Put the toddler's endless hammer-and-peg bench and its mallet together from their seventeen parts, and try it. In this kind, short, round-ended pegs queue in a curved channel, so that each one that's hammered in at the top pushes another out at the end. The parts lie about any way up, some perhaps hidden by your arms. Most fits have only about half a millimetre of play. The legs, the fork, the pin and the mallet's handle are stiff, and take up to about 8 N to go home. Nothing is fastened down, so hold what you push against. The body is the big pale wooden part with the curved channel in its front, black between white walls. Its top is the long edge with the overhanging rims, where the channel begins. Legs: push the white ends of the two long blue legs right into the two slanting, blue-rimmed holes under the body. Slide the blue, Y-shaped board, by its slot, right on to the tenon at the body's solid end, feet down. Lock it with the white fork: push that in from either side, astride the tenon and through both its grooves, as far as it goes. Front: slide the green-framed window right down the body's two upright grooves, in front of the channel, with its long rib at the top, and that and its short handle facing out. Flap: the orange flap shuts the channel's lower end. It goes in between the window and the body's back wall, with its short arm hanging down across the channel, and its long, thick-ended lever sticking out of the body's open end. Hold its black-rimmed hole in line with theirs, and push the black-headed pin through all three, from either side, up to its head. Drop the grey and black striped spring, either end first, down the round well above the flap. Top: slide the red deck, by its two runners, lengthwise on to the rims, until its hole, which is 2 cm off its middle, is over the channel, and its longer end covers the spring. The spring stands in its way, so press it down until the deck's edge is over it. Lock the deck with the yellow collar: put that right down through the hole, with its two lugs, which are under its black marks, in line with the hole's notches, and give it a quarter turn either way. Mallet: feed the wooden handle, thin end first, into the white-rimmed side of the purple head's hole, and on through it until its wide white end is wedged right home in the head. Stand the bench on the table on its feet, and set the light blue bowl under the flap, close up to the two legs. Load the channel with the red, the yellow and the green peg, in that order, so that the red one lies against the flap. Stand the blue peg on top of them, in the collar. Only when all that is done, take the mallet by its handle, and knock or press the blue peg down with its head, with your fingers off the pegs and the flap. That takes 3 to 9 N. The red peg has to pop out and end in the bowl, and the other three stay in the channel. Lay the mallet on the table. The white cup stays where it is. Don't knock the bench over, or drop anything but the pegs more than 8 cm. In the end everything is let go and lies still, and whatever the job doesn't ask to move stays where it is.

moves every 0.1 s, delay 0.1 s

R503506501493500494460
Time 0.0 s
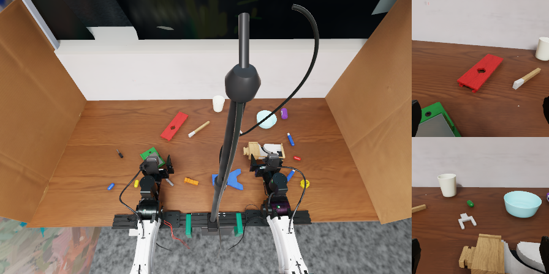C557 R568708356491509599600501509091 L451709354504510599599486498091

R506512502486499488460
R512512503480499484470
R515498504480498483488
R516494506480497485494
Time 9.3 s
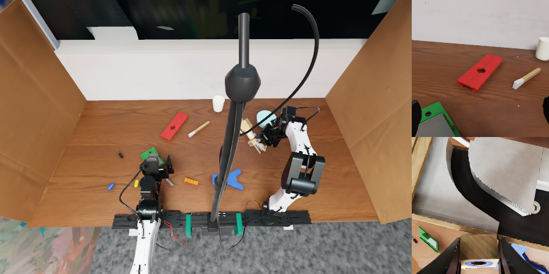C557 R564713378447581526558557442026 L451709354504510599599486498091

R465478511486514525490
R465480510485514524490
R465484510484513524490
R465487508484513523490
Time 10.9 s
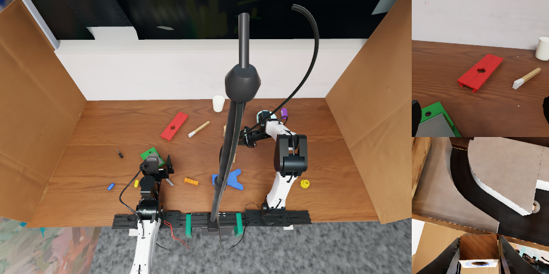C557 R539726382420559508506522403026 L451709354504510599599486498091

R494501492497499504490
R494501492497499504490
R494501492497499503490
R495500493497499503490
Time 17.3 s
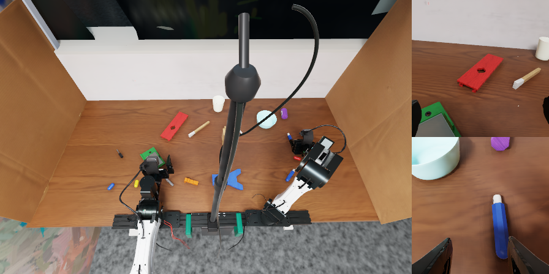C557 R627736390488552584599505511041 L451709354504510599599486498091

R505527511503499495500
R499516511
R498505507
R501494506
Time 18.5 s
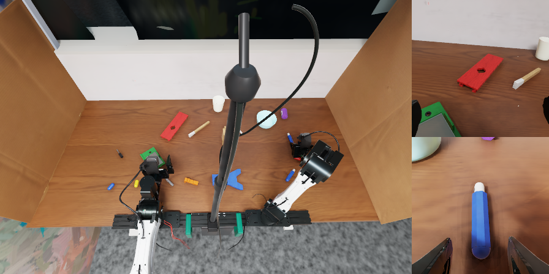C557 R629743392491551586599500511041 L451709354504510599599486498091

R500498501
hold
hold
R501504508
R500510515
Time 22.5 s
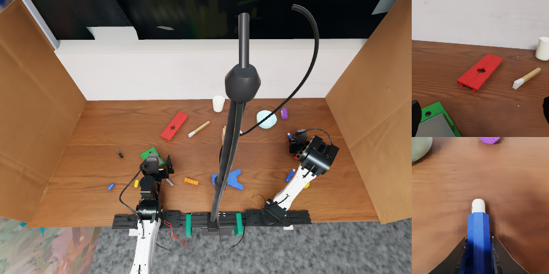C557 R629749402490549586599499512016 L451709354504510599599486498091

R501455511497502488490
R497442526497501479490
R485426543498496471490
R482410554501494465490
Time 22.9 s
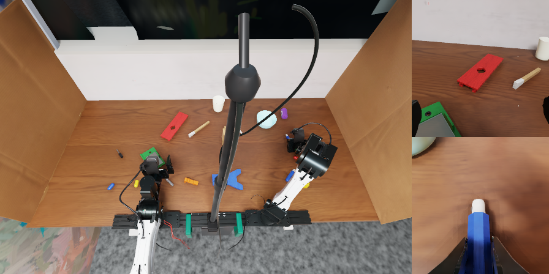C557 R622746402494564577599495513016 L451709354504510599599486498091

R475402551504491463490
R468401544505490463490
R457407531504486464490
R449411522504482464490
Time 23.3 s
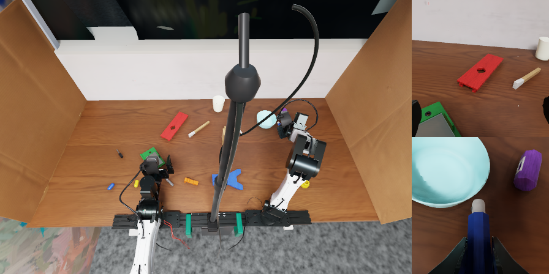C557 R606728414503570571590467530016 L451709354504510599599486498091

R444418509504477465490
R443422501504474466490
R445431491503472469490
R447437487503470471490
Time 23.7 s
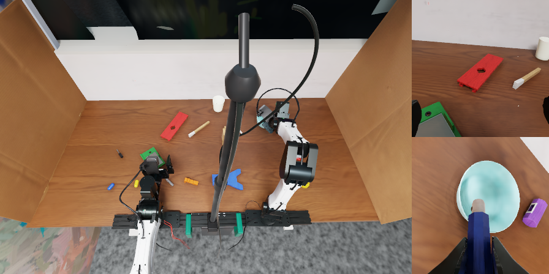C557 R584716410504576564564448557016 L451709354504510599599486498091

R451445481503469473490
R454450479504468475490
R458455475503467477490
R461462470502467478490
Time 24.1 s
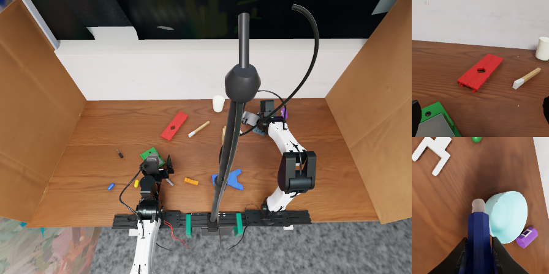C557 R567710399501581558526444578016 L451709354504510599599486498091

R464469467502466478490
R466474465501466479490
R470481462500467480490
R472484462499468481490
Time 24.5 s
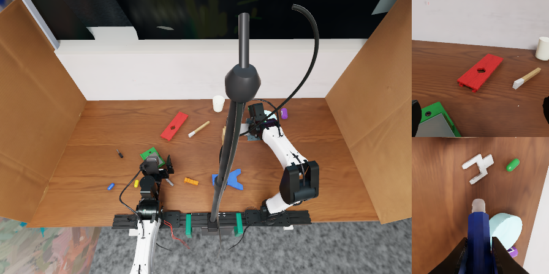C557 R555708386499585552485449584016 L451709354504510599599486498091

R475491466500472484490
R475496471501476488490
R478507486502485494490
R479515499503493499490
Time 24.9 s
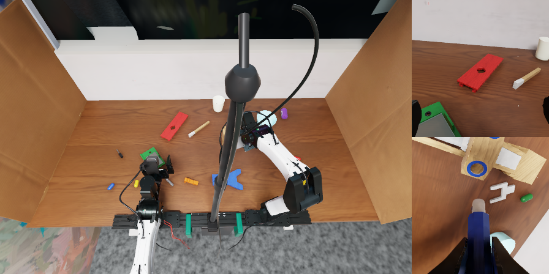C557 R546712374499589546456459580016 L451709354504510599599486498091

R486507506505498502490
R492500505503500502490
R496492504504500503490
R496489505504500503490
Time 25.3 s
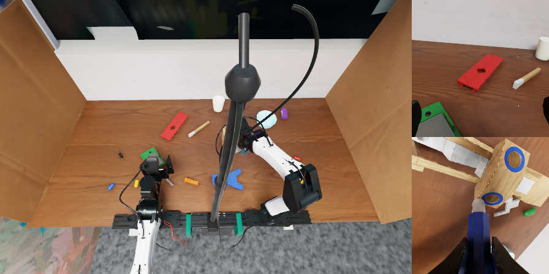C557 R544717374499589546453459578016 L451709354504510599599486498091

R496489505504500503490
R496489505504500503490
R496489505504500503490
R496490503503500503490
R497491502503500502490
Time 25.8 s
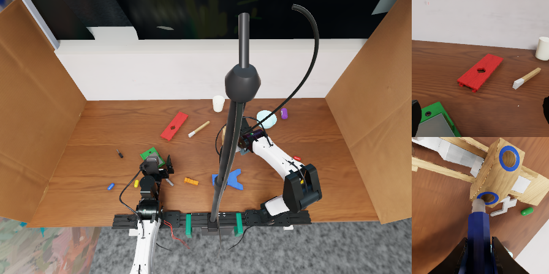C557 R544717375499588548454457578016 L451709354504510599599486498091

R497491502503500502490
R498492502
R498494502
R499496502
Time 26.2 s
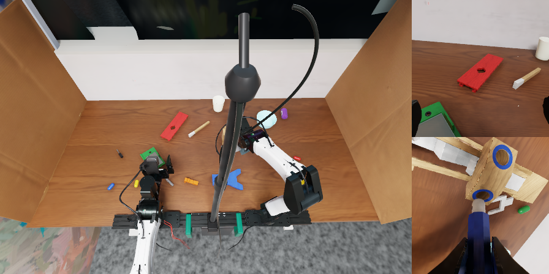C557 R544715375498587549455455577016 L451709354504510599599486498091

R499496502
R499497502
R499497502
R499497501
R499498501
hold
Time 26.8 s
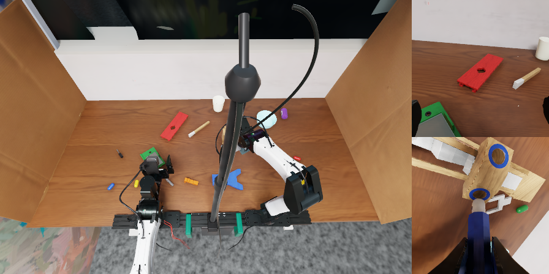C557 R543714376498587550455455577016 L451709354504510599599486498091

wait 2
R498502500499499501490
R497504500
R497504500
R498505500
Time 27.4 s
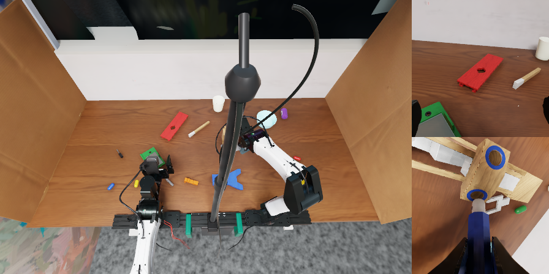C557 R543714376497586550455454576016 L451709354504510599599486498091

R499505499
R499505499
R500505499
R500505499
R500505499
R500505499
R500505499
R501505499
R501504499
R501504499
R501503499
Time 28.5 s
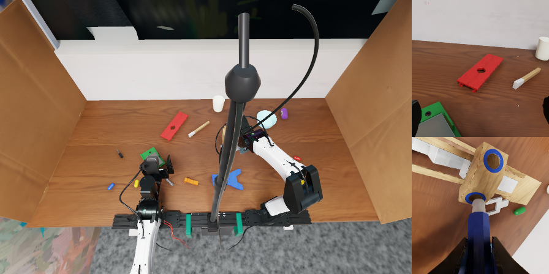C557 R542714376496587550455454576016 L451709354504510599599486498091

R501503499
R501502499
R501502499
R501502499
R501502499
R501502499
R501502499
R501502499
R501502499
R501502499
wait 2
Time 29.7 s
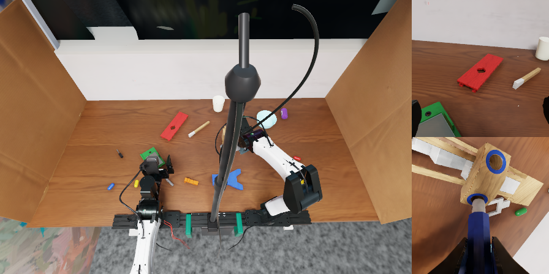C557 R542715376496587549455455577016 L451709354504510599599486498091

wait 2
R499504501
R497508503
R498507502
R498506501
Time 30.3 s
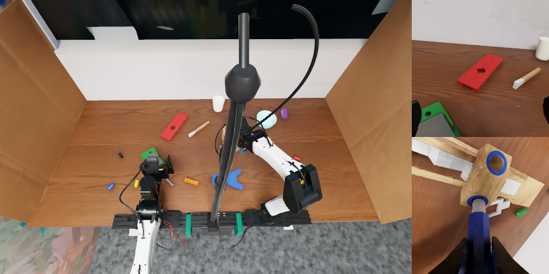C557 R542716376496587550455454576016 L451709354504510599599486498091

R498505500
R498505500
R499502500
hold
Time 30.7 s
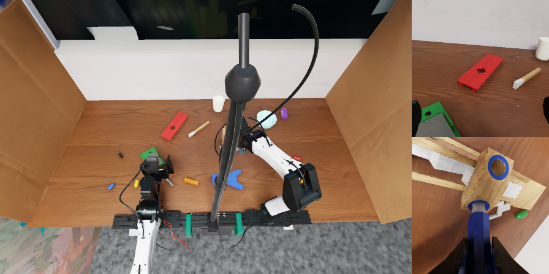C557 R542717377495587549455454576016 L451709354504510599599486498091

hold
R498505501499500499490
R496509502499499500490
R495512503
R494513503498499501490
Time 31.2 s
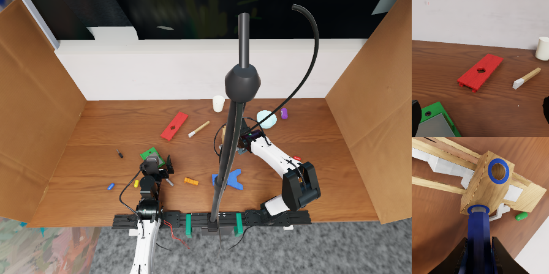C557 R541719377495587549454454576016 L451709354504510599599486498091

R497509502
R498508501
R498508501
R498508501
R498508500
R498508500
R498508500
R498508500
R498508500
R498508500
R498508500
R498508500
R498508500
R499505500
R500502500499500500490
R500502500499500500516
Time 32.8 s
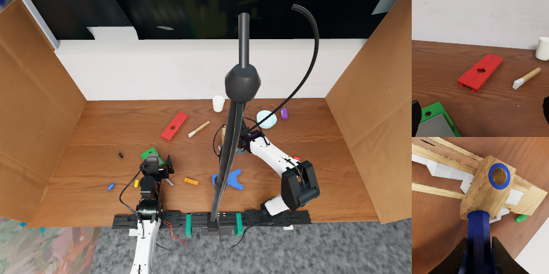C557 R540719378495587549454454576016 L451709354504510599599486498091

R500502500499500500516
R500502500500500500512
hold
hold
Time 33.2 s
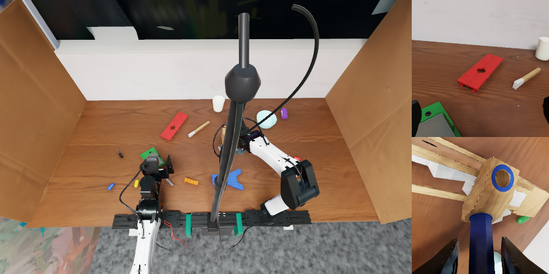C557 R540720377496587549454455576031 L451709354504510599599486498091

R499498500
R503487497
R507477492
R509466490
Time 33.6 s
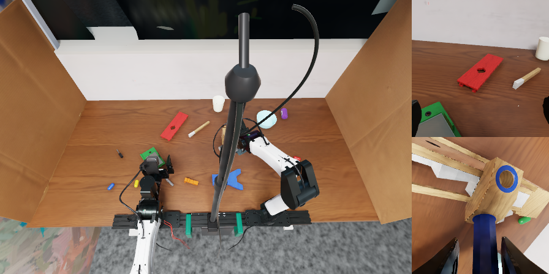C557 R541720376497588547453457577031 L451709354504510599599486498091

R508456492504500502500
R509449495504504505500
R510445498505508507500
R521457503506521511500
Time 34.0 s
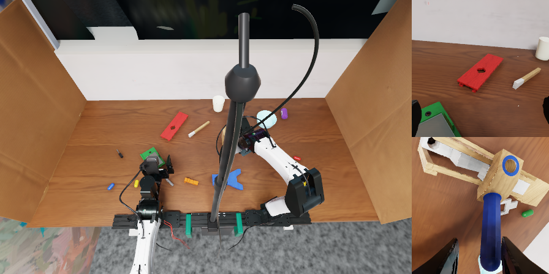C557 R544710371497589545455459579031 L451709354504510599599486498091

R530470506506532515500
R538485503504538517500
R541491500503540518500
R542497495503540518509
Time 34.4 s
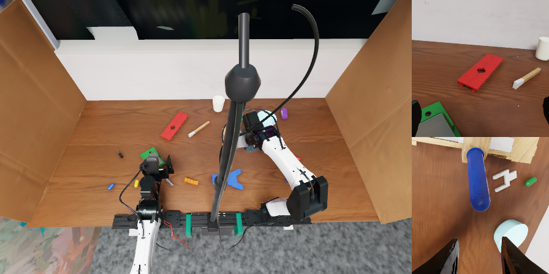C557 R555704372501587549489451587031 L451709354504510599599486498091

R541503492502539517509
R539506490503539517505
R538506490504539517500
R537506488505539517500
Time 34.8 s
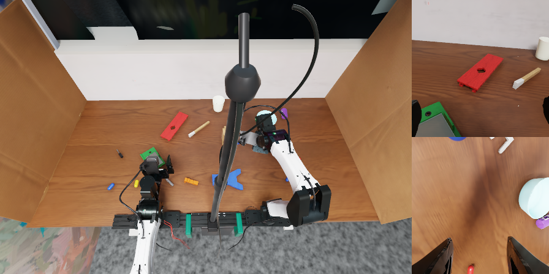C557 R569707370508587548532452582040 L451709354504510599599486498091

R536506487505539517500
R534507485506539517500
R534508484506539516500
R532508483507540516500
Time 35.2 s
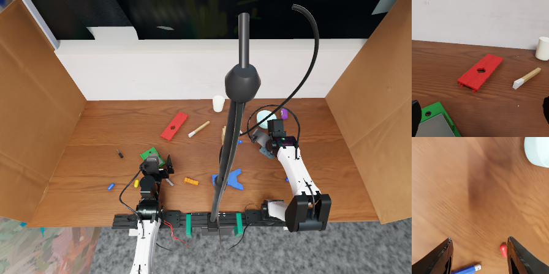C557 R581711365515587547567456560040 L451709354504510599599486498091

R532508483507540516500
R531508481508540515500
R530508480509539515500
R528509479510539515500
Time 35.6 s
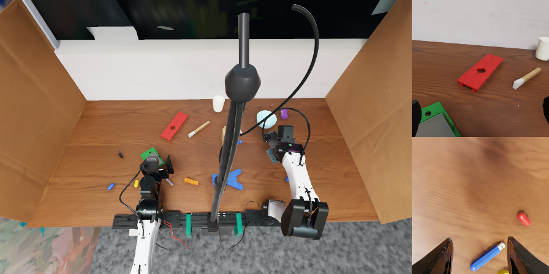C557 R591715359522587544590465525040 L451709354504510599599486498091

R527509479510539514500
R525510478510539514500
R524511478510539514500
R523511477511540514500
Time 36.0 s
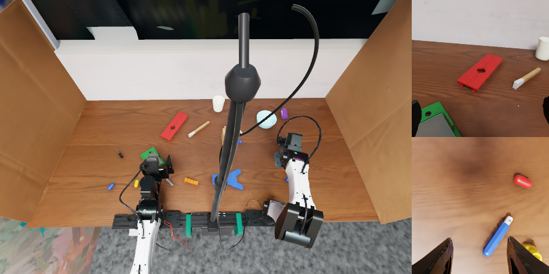C557 R600720351528587541596477484040 L451709354504510599599486498091

R522512477511539513500
R520514476511538512500
R519516476511536511500
R516526481508528508500
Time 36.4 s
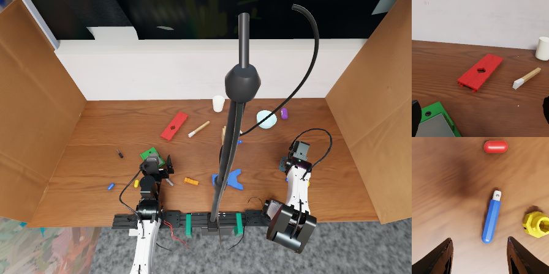C557 R607726343533587537584491447040 L451709354504510599599486498091

R514535487506519505500
R510538495502510503500
R509536499499504502500
R506521500
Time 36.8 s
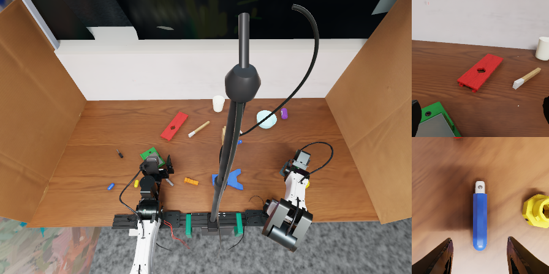C557 R611737342536586536576496435040 L451709354504510599599486498091

R504509497
R503501498
R503499499
R503500499
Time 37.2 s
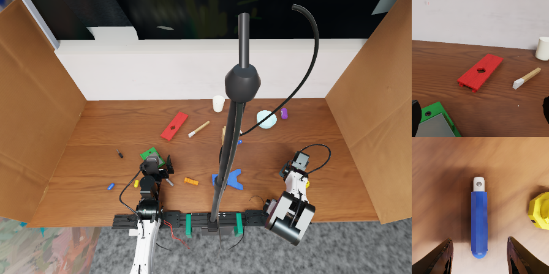C557 R611740341535587535575496434040 L451709354504510599599486498091

R503500498
R502500499
hold
hold
hold
